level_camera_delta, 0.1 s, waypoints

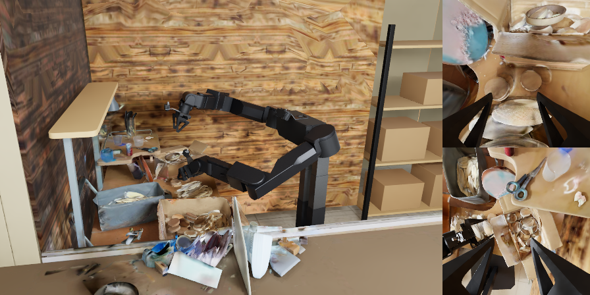R -230 596 1920, -39 91 -15, -35 0 94, 61. L -183 807 1801, -56 63 53, 69 1 72, 76. Base. Camera 864, 0 34 94, 100 0 0

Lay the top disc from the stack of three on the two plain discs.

R500500500500500499501 L491506489502500501501 B500500501
